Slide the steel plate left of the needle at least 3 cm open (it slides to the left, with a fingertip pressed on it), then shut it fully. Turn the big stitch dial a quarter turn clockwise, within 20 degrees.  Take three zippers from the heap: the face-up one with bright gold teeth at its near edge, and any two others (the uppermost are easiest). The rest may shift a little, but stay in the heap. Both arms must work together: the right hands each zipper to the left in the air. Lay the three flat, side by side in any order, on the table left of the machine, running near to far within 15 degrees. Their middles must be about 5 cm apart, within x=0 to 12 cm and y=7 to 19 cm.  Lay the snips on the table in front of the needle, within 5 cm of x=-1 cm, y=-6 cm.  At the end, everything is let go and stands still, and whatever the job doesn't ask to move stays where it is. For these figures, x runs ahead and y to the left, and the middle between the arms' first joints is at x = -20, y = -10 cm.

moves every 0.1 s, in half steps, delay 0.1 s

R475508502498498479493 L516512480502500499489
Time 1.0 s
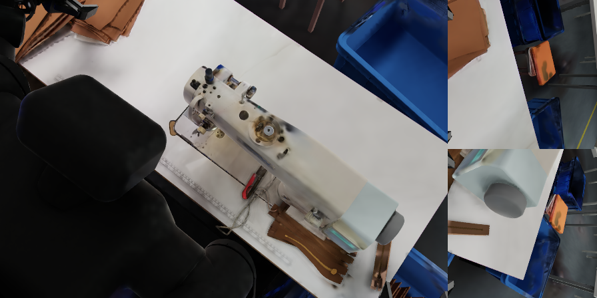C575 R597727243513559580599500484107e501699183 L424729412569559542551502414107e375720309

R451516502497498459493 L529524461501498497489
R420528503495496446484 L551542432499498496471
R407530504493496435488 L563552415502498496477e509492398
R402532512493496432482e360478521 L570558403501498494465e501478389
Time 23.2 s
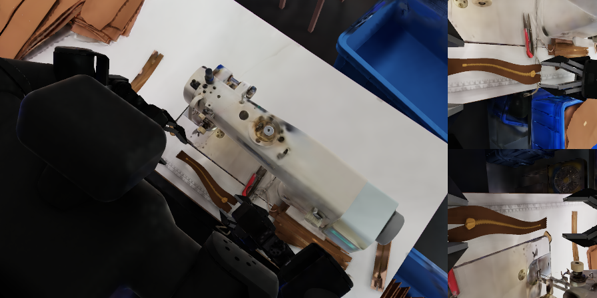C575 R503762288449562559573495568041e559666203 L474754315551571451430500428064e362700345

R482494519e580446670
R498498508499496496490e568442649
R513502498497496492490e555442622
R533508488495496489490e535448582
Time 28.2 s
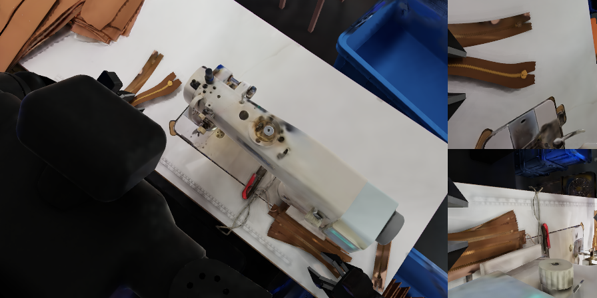C575 R559763251444563554570499572038e561662204 L445770355553572544562502422041e342684326

R565522500486490507500e513554559 L512512521498462497490
R558520515488490508500e502556547 L504520514498480501490
R554516520492494506500 L506522506498494501490
R527512508494496502500 L502514506
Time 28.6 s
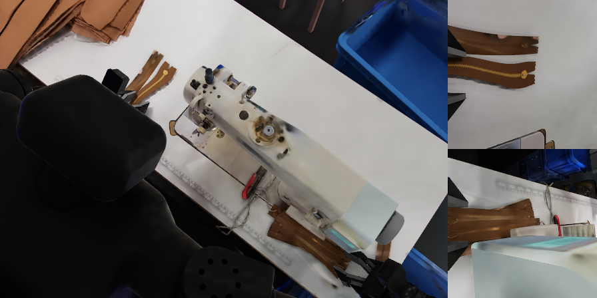C575 R573765253438563546565509576038e565671216 L446772359543572554578500438041e346695314

R506508498 L502504503
R502504496 L498504501
L498504501
L498504501
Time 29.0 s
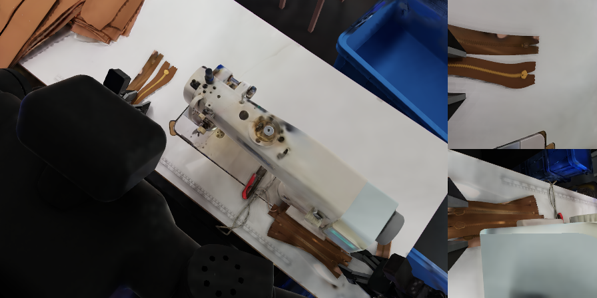C575 R575767253437564544564510576038e564675218 L447773359542572555579500438041e347696314

L498504501
L497504499
L497504499
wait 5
R493506507 L497502499498500501508
R487512516500498500500
R487514516 L499502498498500501514
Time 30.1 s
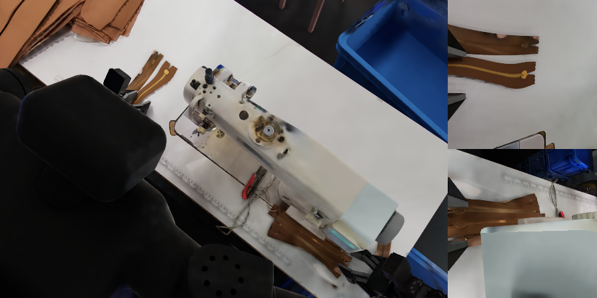C575 R574768254437564544564510576038e564675219 L447773359543572554579500438041e347696314

R493512512 L497502499499500503508
R497512502 L495488496
R500512500 L496470493
R499508498 L498454487
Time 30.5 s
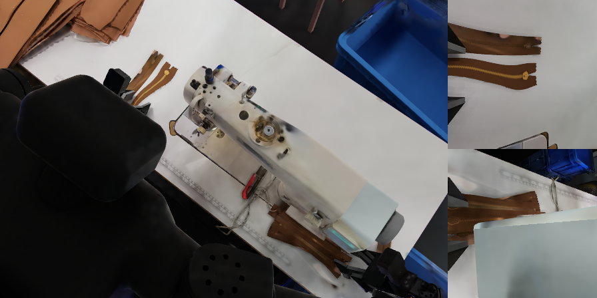C575 R573771256437564544563510577038e564677221 L446771358541574554579501439050e346695314

R498502497 L498450482
R499500498500498500475 L499468488
R500500500500498500475 L501488497
R500500500500500500483 L500496500
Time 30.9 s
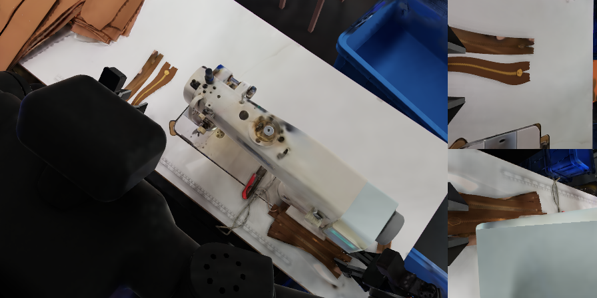C575 R573771256437564543563510577028e564678221 L446765356541573554579501438050e344692315

R499500498500500500488 L501496502
R499500498500500500488 L501496502
R500500500500500500488 L501494502
L501496502
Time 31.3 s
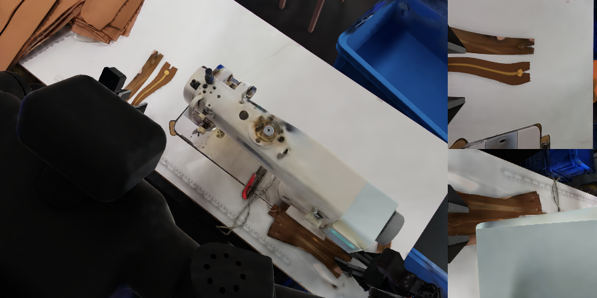C575 R573771256437564543563510577026e564678221 L445765356541573554579501438050e344692315

hold
hold
hold
R490486492 L508494490501518497500
R479472483503500498490 L514490478501536497500
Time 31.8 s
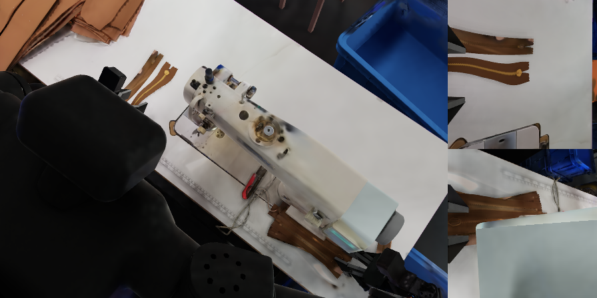C575 R572771256437564543563510577026e564677220 L446765355543573553577500436050e344691316

R457470478516504492490 L517488472501548497500
R438478479524506486490 L521488467501556497500
R418480492519506489490 L520488465503558498500
R415478516518508491490 L520486465502558496500e504456564
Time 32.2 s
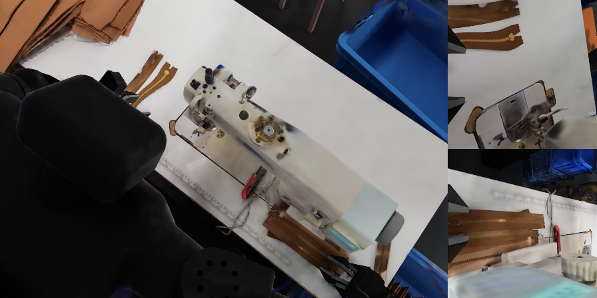C575 R561768250442564550564499577026e563667211 L450762349561571534549499413050e342682329

R410474553514508496490e460458414 L520486465501558497500e509462561
R408476571507508500490e459470427 L519488468502556499500
R404474580506506501490 L519488468503556498500
R400480574503504501490 L521488470502558496500
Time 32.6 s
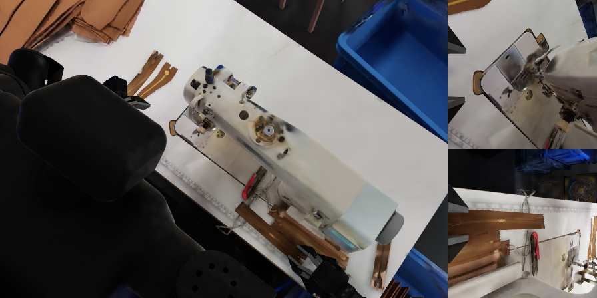C575 R542765259447563556568492573026e557660197 L455759341572569505508498400050e344674342

R403484574503504501490 L521488470501558497500
R405484577 L523488473502556496500
R404486576503502501490 L530486466503554498500
R402486577 L539486457503554498500
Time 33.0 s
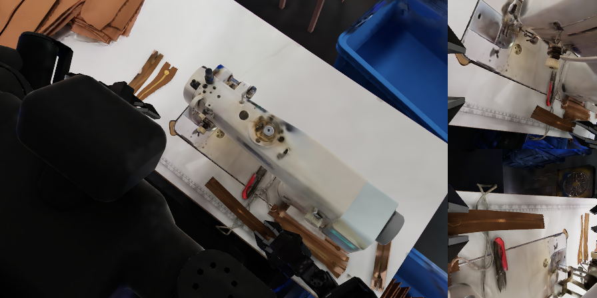C575 R521763276450564559571491570026e557659197 L460757331566568470460499409050e349678348

R401490571 L556482446503546498500
R401492571501500504490 L566484440504536502500
R415492556 L564482438503530501500
R431492544e513532542 L559482444503526501500
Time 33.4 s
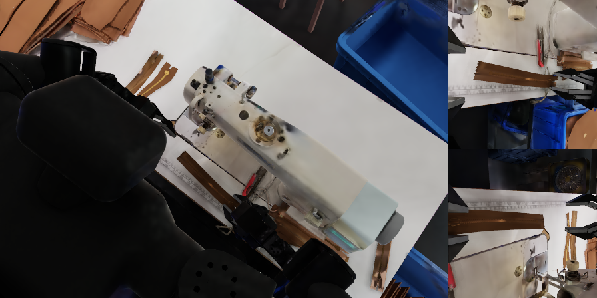C575 R502761290450563560572491569026e562664206 L470754319554570454435500424050e357693346

R465496523e503522515 L534492468501514502500
R486496507 L516492487
hold
hold
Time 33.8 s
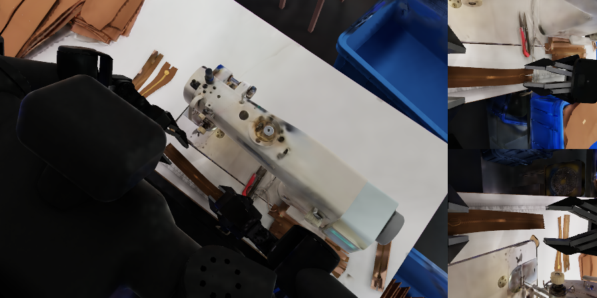C575 R498761292449563559571492570026e564667210 L474753315551571451430500428050e364700346

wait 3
L509510492
L516522484503500501500
L517530482502498503500
L515528483
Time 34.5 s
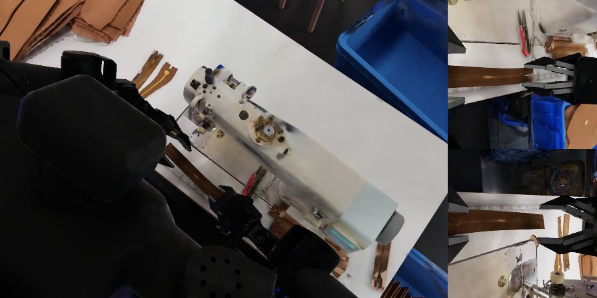C575 R498761293449562559571492570026e564667210 L477757313550572452430500428050e366703345

L509526489501500502492
L503526498501500502492
L501516502500500500466
L501506502500500500470
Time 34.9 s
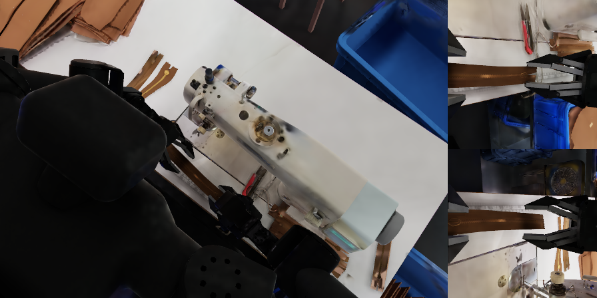C575 R498761293449562559571492570026e564667210 L478761311549572452430500428038e368706343

L500502500500500500481
L500502500500500500488
L500502500500500500488
L500502500500500500488
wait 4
R501500502500502500514
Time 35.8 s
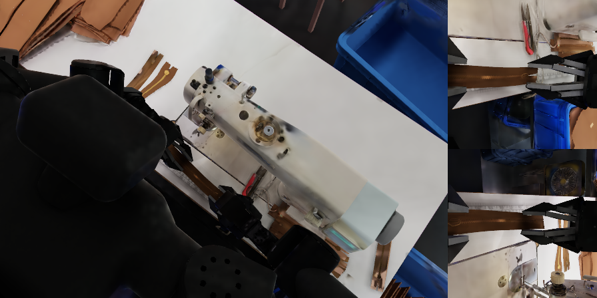C575 R498761293449563559571492570026e564667210 L478761311550572452430500428026e368706343

R501498502500502500509
R509494492500500500510 L479500519500496500490
R518490481500500500505 L459500537500492500490
R533496488501520502500 L432502564500486500490
